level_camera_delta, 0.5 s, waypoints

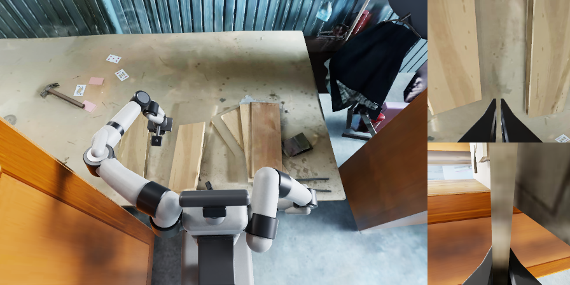R -134 1236 315, -96 26 10, 26 97 -3, 10. L -255 1040 593, -12 99 2, -99 -12 6, 4. Camera 1292, -1 89 46, 100 2 0

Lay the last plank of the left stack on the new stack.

R393438613503478493490 L500500500500500500499
